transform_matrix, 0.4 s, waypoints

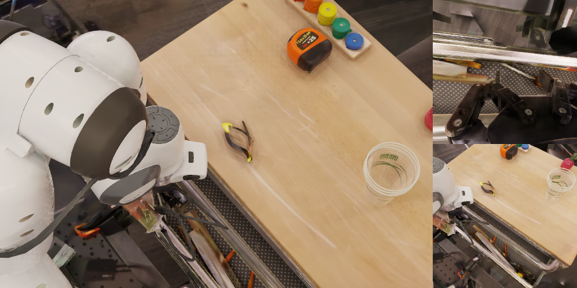R 294 107 -88, -3 6 -100, -15 99 7, 70. Camera 73 -373 1231, 26 34 -90, 80 -61 0
matrix: -0.988 -0.150 -0.031 0.294 -0.152 0.986 0.065 0.107 0.021 0.069 -0.997 -0.088; gripper: 0.070

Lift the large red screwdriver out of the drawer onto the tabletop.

matrix: -0.988 -0.148 -0.055 0.292 -0.151 0.987 0.054 0.107 0.046 0.062 -0.997 -0.106
